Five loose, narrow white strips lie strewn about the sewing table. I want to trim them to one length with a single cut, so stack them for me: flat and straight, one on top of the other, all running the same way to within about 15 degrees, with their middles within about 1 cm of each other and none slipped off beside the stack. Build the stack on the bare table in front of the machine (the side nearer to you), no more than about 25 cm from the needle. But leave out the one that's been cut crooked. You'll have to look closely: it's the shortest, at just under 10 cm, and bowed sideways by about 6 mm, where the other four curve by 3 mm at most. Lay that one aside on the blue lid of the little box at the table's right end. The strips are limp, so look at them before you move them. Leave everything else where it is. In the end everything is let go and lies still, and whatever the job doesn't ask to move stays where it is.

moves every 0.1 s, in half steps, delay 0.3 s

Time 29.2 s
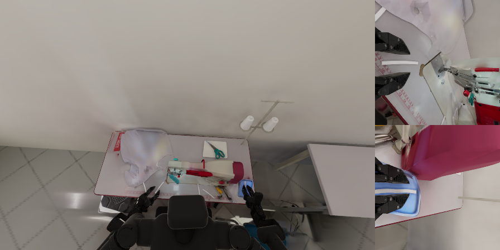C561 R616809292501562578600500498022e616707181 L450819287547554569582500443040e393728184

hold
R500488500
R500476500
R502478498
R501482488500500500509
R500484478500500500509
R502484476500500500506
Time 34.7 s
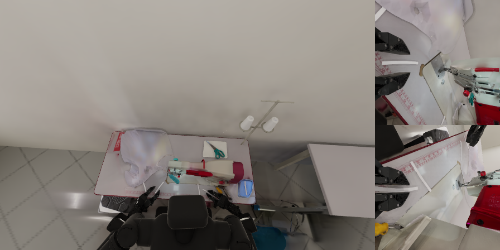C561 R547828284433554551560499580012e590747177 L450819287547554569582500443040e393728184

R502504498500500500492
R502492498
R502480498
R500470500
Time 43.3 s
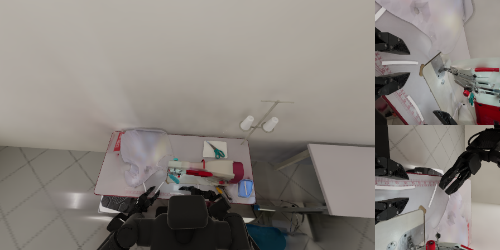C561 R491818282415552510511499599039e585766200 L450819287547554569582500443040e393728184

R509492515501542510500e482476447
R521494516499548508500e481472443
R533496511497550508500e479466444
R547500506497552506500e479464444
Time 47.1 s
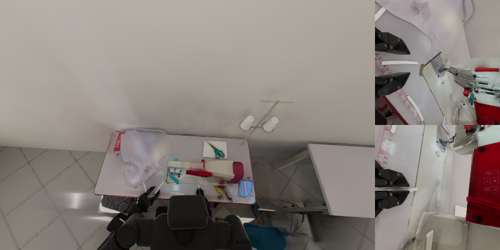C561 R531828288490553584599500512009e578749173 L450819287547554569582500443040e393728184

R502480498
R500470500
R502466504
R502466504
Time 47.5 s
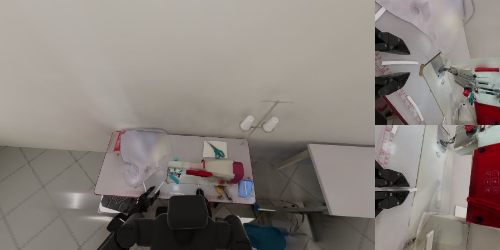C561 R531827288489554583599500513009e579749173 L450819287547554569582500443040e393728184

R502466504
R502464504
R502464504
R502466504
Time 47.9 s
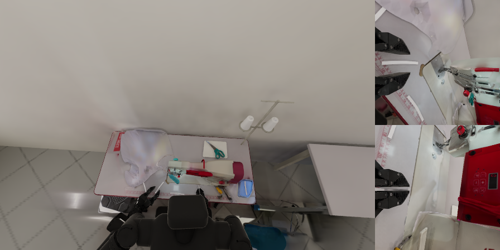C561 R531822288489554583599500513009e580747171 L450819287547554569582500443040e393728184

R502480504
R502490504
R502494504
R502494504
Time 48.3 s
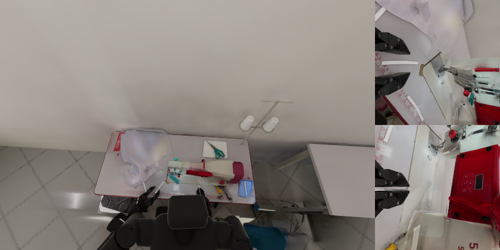C561 R531816288489554583599500513009e581745170 L450819287547554569582500443040e393728184

R502494504
R502494504
R502494504
R500496502
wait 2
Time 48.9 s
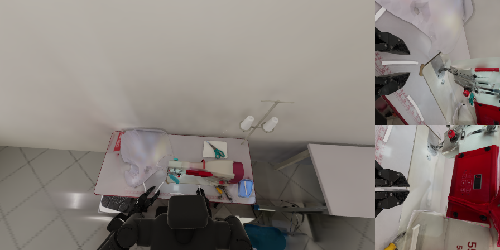C561 R531816288489554584599500513009e581744170 L450819287547554569582500443040e393728184

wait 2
R488498505500496502492e502504506
R459494515502484506492e512518519
R420488529509468509492e523534540
R388482533513452513492e535546561
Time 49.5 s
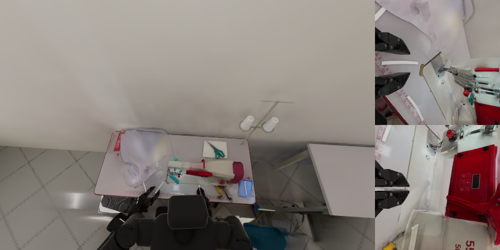C561 R531815288490554584599500512009e581744170 L450819287547554569582500443040e393728184

R370478527513440513492e545550579
R369476517513432511492e550550596
R377484498512428505492e553544608
R402496482512426499492e556532616
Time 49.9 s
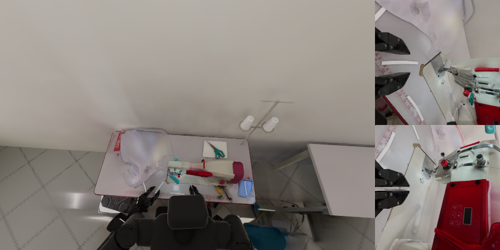C561 R512813293462547580591506540009e587751180 L450819287547554569582500443040e393728184

R429510470509426493492e556518618
R467522469507432487492e552504614
R497530470503438484492e547492604
R520534478500448480492e542484593
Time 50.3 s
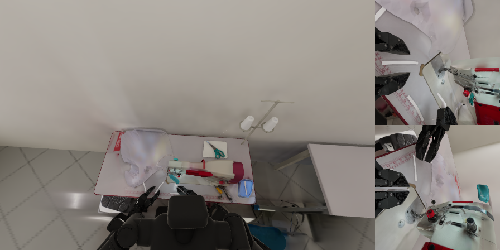C561 R488811289424540551557505582009e598758200 L450819287547554569582500443040e393728184

R533532487500460482492e534480575
R534524493499472486492e525482554
R524514498499484490492e515488531
R508506501500494496492e505496514
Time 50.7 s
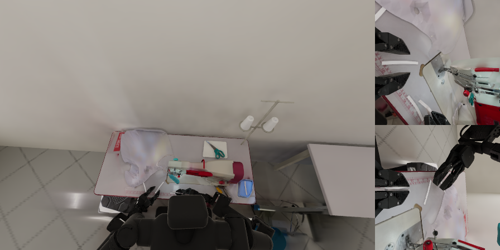C561 R488817282414549516518500598009e607757220 L450819287547554569582500443040e393728184

hold
hold
hold
hold
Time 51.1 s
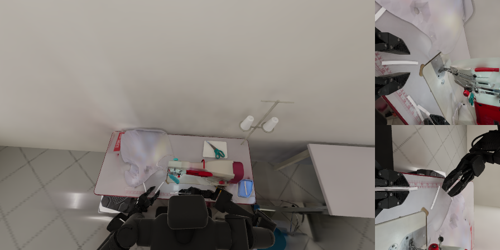C561 R491820282416554507508499600009e610755226 L450819287547554569582500443040e393728184

R488502499
R476506500
R474506500
R478506502
R482508503
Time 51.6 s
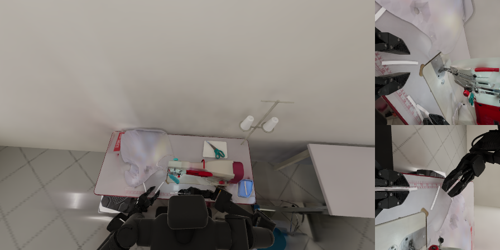C561 R491820282416554507508500600009e609755226 L450819287547554569582500443040e393728184

R488512503
R492514501
R496514500
R498512502
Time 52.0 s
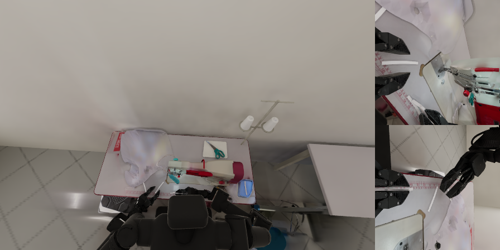C561 R486822282416554507508500600009e606759227 L450819287547554569582500443040e393728184

R500510502
R498508500
R498504500500500500516
R498500500500500500516
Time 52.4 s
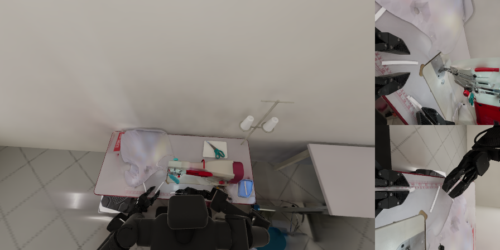C561 R485824282416554507508500600009e605760227 L450819287547554569582500443040e393728184

R500500502502500500513
R500500500500500500505
hold
hold
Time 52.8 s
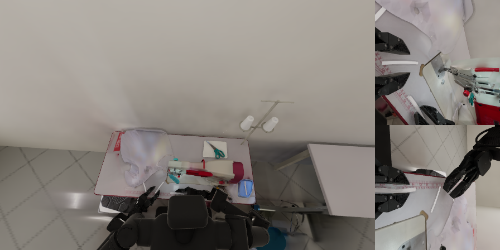C561 R485825282416554507508500600020e604760227 L450819287547554569582500443040e393728184

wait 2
R500488500
R500476500
R500474502
R510480503502500500506
R520480500502500500506
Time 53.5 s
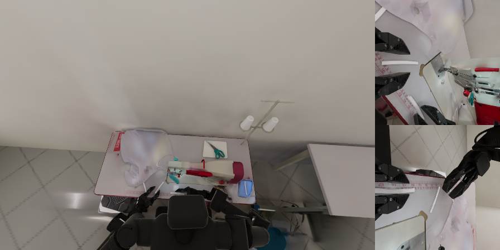C561 R485824281416554507508500600023e605760227 L450819287547554569582500443040e393728184

R524480500500500500505
R522478500
R518484502
R518486500502500498506
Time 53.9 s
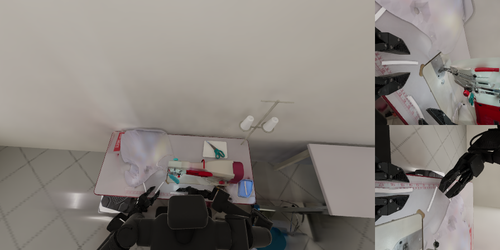C561 R487819281416554507508500600028e607757227 L450819287547554569582500443040e393728184

R520482498500500500506
R522480500
R524480500
R518484500
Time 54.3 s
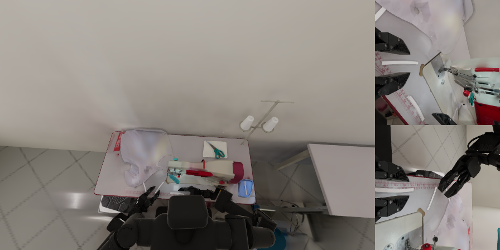C561 R491816281416554506508500600031e611754227 L450819287547554569582500443040e393728184

R516484501502500500540
R518480500502502500540
R522478500502502500531
R524478498500500500513
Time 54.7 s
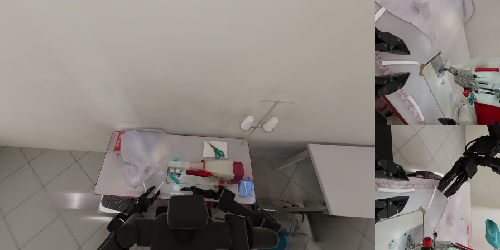C561 R494812281416554506508500600039e614750226 L450819287547554569582500443040e393728184

R518484500
R508492501
hold
hold
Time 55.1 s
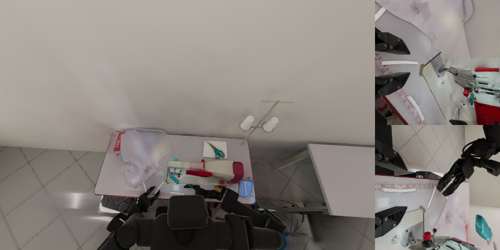C561 R498808281416554507508500600074e618746226 L450819287547554569582500443040e393728184

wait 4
R502500498e502496502
R507502487502498500500e512482505
R516506473502498502500e523464510
R529506461500500504500e533444513
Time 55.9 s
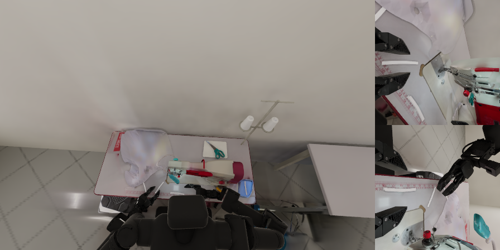C561 R499807281416554507508500600075e619744226 L450819287547554569582500443040e393728184

R546510456498504502500e539428513
R567508456496510500500e539414511
R585502463494518501500e537402505
R604496475494526499500e532394499
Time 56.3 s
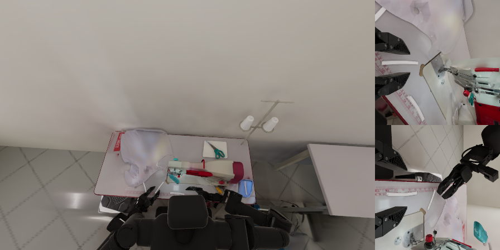C561 R503807275414551509509498600075e624735227 L450819287547554569582500443040e393728184

R621490488494534497500e524390494
R632484499494540497500e515390489
R637480509496542494500e507398483
R636476515497542492500e500408478
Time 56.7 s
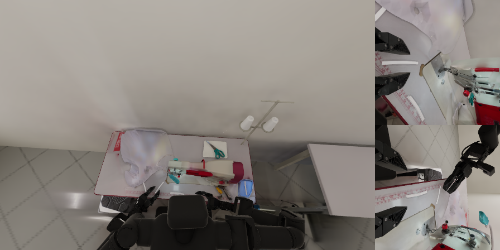C561 R521805271416549521525501597075e631716228 L450819287547554569582500443040e393728184

R622472518499540492500e496422478
R596476514501532492500e495442482
R559486505501518494500e495466488
R524496500500508498500e498486494
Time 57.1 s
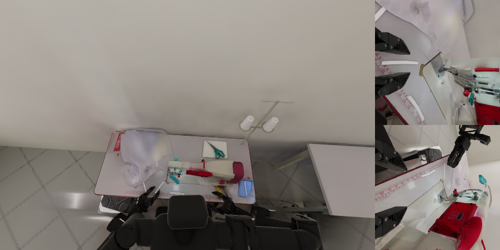C561 R547799274427552545554502584075e632696225 L450819287547554569582500443040e393728184

R508500499
hold
hold
hold
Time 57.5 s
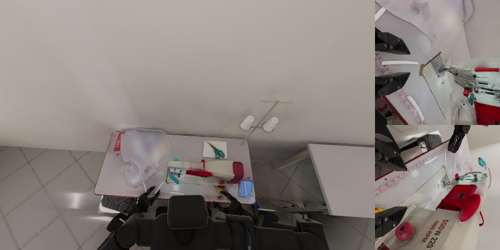C561 R557796275435554553563500578075e631689223 L450819287547554569582500443040e393729184

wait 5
L509514515
L518526529
L516526529502500500488
L512522521502500500488
L507520513500500500487
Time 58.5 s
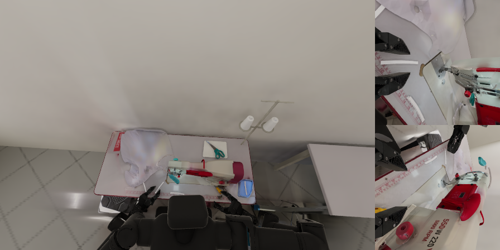C561 R558796275435554554563500577075e631689223 L451821289548555569582500443040e394731185

L505518510500500500493
L502516506
L502512504
L500508502
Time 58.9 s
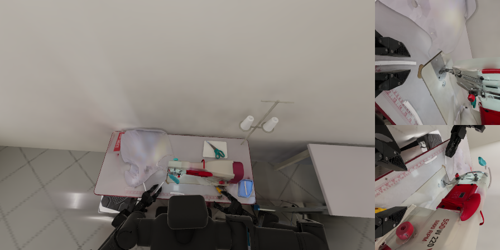C561 R558796275435554554563500577075e631689223 L453825293547554569582500443027e395737188

L500506500
L502504500500500500475
L502502502500500500475
L500500502500500500485
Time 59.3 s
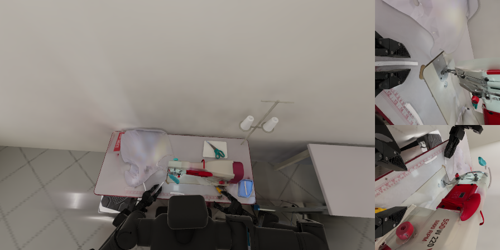C561 R558796275435554554563500577075e631689223 L453828293547554569582500443025e396739189

L500500500500500500492
L500500500500500500492
L500500500500500500492
L500478500
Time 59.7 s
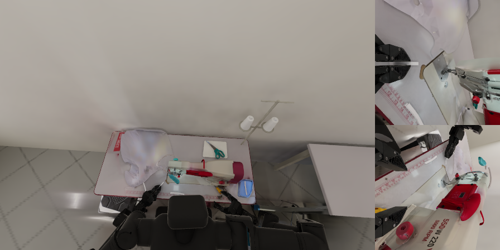C561 R558796275435554554563500577075e631689223 L454828293547554569582500443009e396739189

L500454500
L500436500
L500432498
L500458498
L500486498
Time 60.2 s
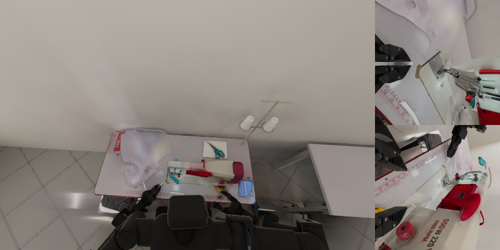C561 R558796275435554554563500577075e631689223 L454822293547554569583500444009e394736188

hold
hold
hold
hold
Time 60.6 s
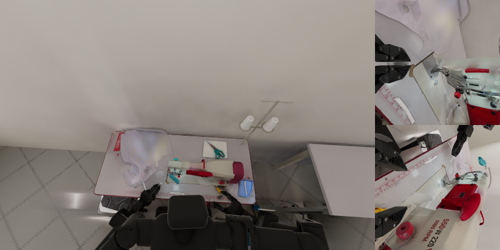C561 R558796275435554554563500577075e631689223 L454815293547554569582500443009e392731187

L510498503500504498492e499504506
L541496507501518494492e492518523
L577490510507536489492e484534546
L597486506509550489492e475542566
L600486498507560489492e473542583
L589488487507568493492e470538595
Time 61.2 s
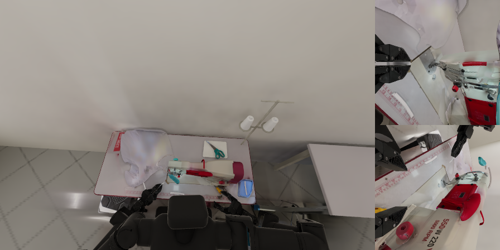C561 R558796275435554554563500577075e631689223 L457815293553553566579498439009e391732188

L562498477508570501492e470526601
L532506471507568507492e472514599
L504512472503562512492e475502590
L482514479503550514492e480494576
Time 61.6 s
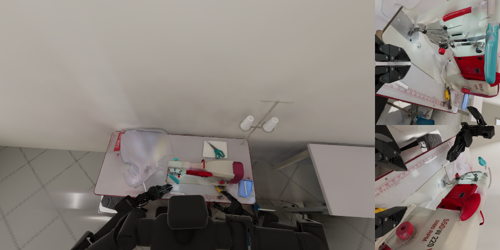C561 R558796275435554554563500577075e631689223 L477812291580546539545496411009e386739204

L473512488503536514492e485490555
L477508494501522510492e491492533
L490504501500508504492e497498514
hold
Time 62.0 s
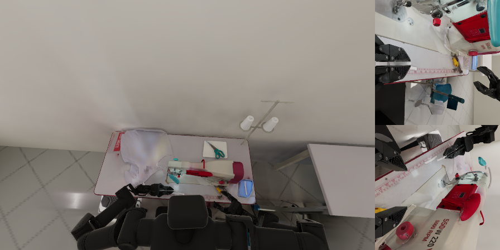C561 R558796275435554554563500577075e631689223 L479814283585552499499500400009e381740223

hold
hold
hold
hold
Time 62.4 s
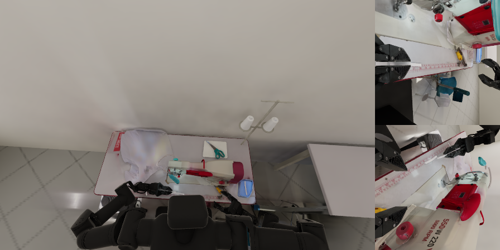C561 R558796275435554554563500577075e631689223 L477815283584555494493500400009e380740226

hold
L520508496
L540516493
L551516492
L552516494
L540512495
L528510496
L516512499
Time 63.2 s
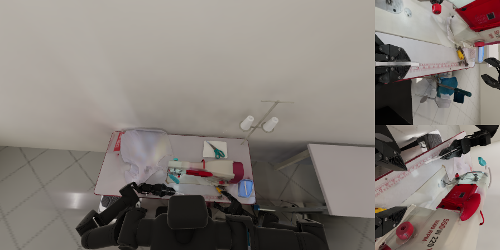C561 R558796275435554554563500577075e631689223 L483818282583555494492500400009e383744225

L508514501
L504514502
L502512500
L502510500
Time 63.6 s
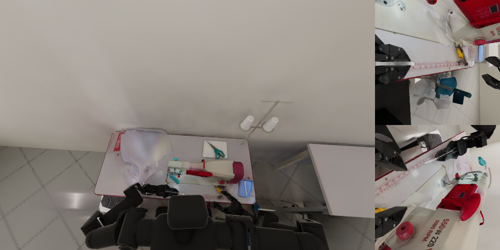C561 R558796275435554554563500577075e631689223 L489821281583555494492500400009e386749225

L502508500
L502502500500500498516
L500500500500500498516
L500500500500500500513
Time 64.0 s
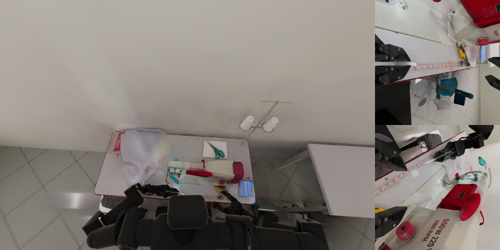C561 R558796275435554554563500577075e631689223 L489824281583555494493500400009e388750225

L502500500500500500505
hold
hold
hold
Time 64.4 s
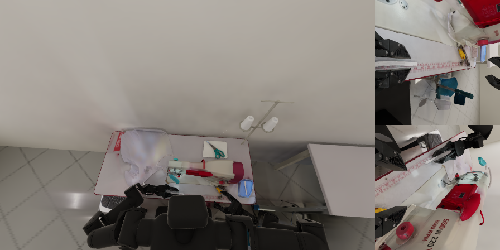C561 R558796275435554554563500577075e631689223 L489824281584555494493500400023e388751225

L502484500
L500468500
L478460500500500500506
L460458501500500500506
L452460504500500502510
L454458504500500502507
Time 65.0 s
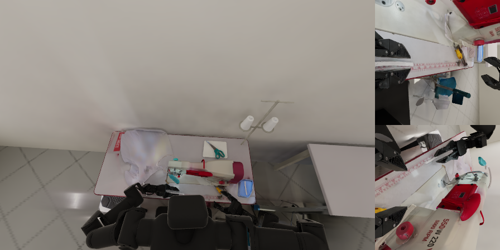C561 R558796275435554554563500577075e631689223 L490821281584554494492500400024e387749225

L454458502500500502510
L452458502500500500507
L470478501500500500505
L490498499
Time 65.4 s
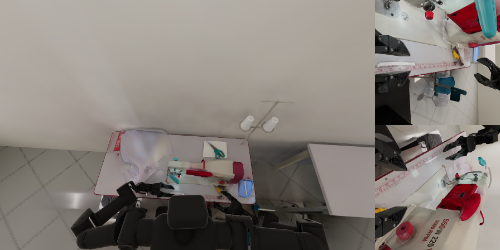C561 R558796275435554554563500577075e631689223 L480811282584554494492500400034e379738226

hold
hold
hold
hold
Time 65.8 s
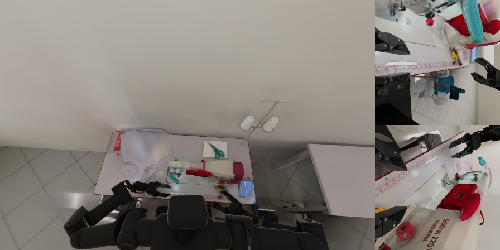C561 R558796275435554554563500577075e631689223 L475806282584554493492500400040e375730228

L502500500e500500498
L510500505502492498500e501504492
L521496510503484492500e507512483
L531494509501478488500e512518473
L536492517501472484500e515524465
L534490523500464482500e520526456
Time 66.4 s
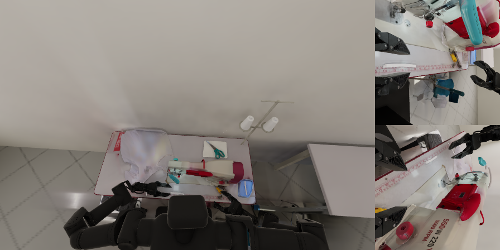C561 R558796275435554554563500577075e631689223 L477806283585553498497501400040e376731226

L530490526500456482500e524524448
L522488528500452482500e527524440
L509488531498446482500e533522433
L489490535497440484500e536516429
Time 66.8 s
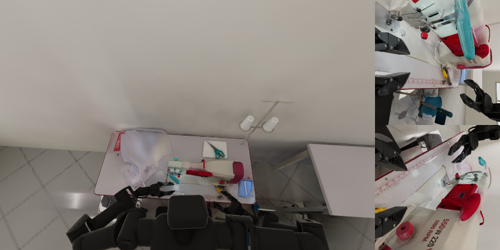C561 R558796275435554554563500577075e631689223 L483805289588543520521503402040e379736219

L470494531493438487500e540510424
L452500526491434489500e544504422
L435508515491432491500e548498422
L420514503490432495500e550492424
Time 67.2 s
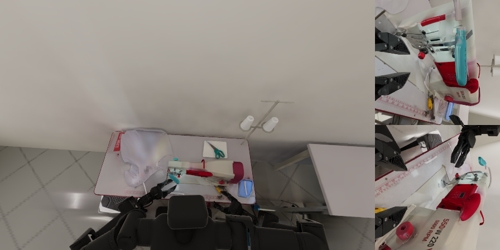C561 R558796275435554554563500577075e631689223 L483802297576534556560498420040e386739205

L409522488486432497500e550484426
L401522472484434499500e550478430
L398524458482438502500e551474436
L399522448482442505500e547472442
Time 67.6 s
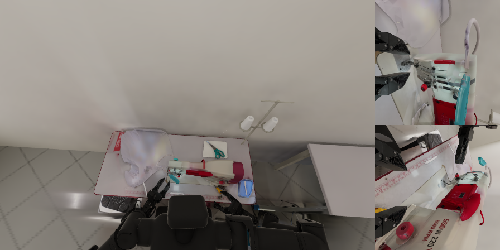C561 R558796275435554554563500577075e631689223 L470804301546534582589492454040e394739191

L405520442483446507500e546472450
L416518437485452507500e542472456
L429514438486458505500e537474465
L443510445488468505500e530478473
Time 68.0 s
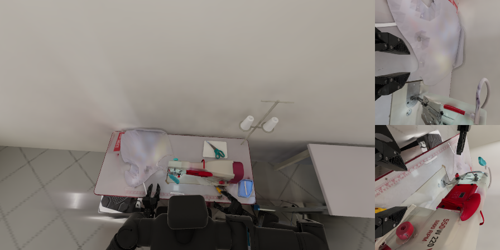C561 R558796275435554554563500577075e631689223 L445809293498546589600492506040e405734177

L460506457490478505500e520482480
L476502476494486502500e513490489
L493500491e506496496
hold
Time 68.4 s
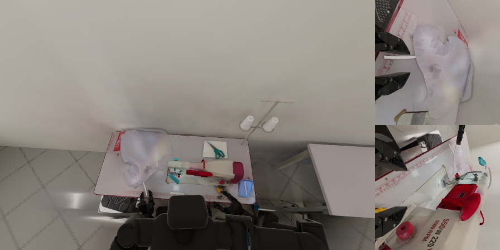C561 R558796275435554554563500577075e631689223 L432811282474553581595498532040e412729171

hold
hold
hold
L494518521
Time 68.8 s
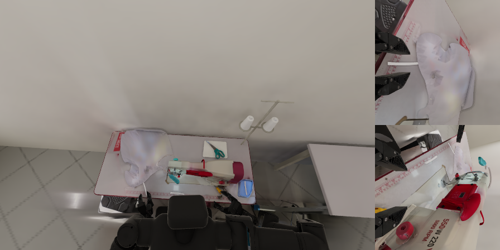C561 R558796275435554554563500577075e631689223 L429811279469555578593500537040e413729170

L483534542
L478542552
L480544550
L485540537502500502491
L488534529502498502491
L494528519500498500486
